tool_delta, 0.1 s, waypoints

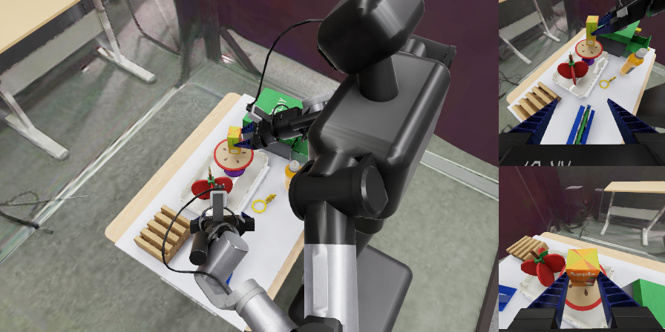R -38 999 765, -88 47 9, 13 4 99, 49. L -72 971 475, -4 64 77, 100 0 5, 103. Camera 1182, 0 84 55, 100 0 0

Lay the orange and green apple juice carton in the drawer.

R498533472494486531459 L501500501
